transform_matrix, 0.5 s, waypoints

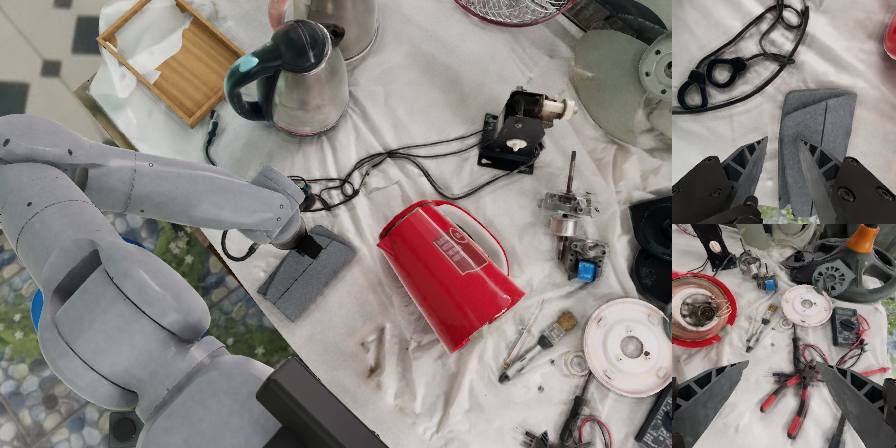R 267 -299 161, 58 14 -80, 25 -97 1, 78. L 225 247 35, 8 -5 -100, 11 -99 6, 33. Camera 89 14 1174, 18 17 -97, 68 -73 0
right matrix: 0.775 0.250 0.581 0.267 0.208 -0.968 0.140 -0.299 0.598 0.012 -0.802 0.161; gripper: 0.078
left matrix: 0.991 0.106 0.078 0.225 0.111 -0.992 -0.053 0.247 0.072 0.061 -0.996 0.035; gripper: 0.033

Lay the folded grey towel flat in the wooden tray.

left matrix: 0.991 0.107 0.075 0.224 0.112 -0.992 -0.055 0.247 0.069 0.063 -0.996 0.023; gripper: 0.034
